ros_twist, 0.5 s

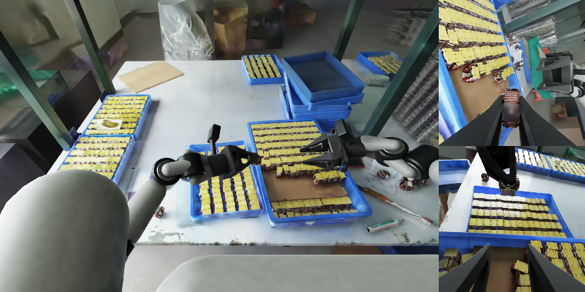R 465 -165 199, 9 93 -36, 98 -1 21, 35. L 468 -19 189, 41 -89 -22, -31 -36 88, 15. Base. Camera 64 64 643, 71 1 -71, 0 -100 -1

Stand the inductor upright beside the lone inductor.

right_twist: {linear: {x: 0.005, y: -0.043, z: -0.014}, angular: {x: -0.44, y: 0.09, z: -0.04}}
right_gripper: {position: 0.035}
left_twist: {linear: {x: -0.007, y: 0.131, z: -0.016}, angular: {x: 0.47, y: -0.06, z: -0.05}}
left_gripper: {position: 0.009}
cmd_vel: {linear: {x: 0.000, y: 0.000}, angular: {z: 0.000}}
